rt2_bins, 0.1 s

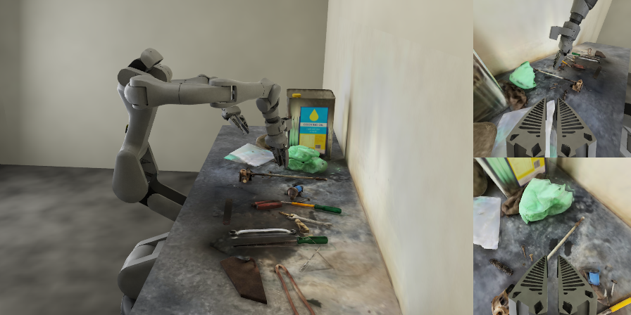R 558 129 93, 21 26 -94, 77 -64 0, 25. L 359 368 172, 56 -59 -58, -73 -69 0, 26. Camera 546 -1764 811, -10 93 -34, 99 11 0

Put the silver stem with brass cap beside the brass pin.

0 139 109 128 128 128 119 198 128 128 128 128 128 128 199
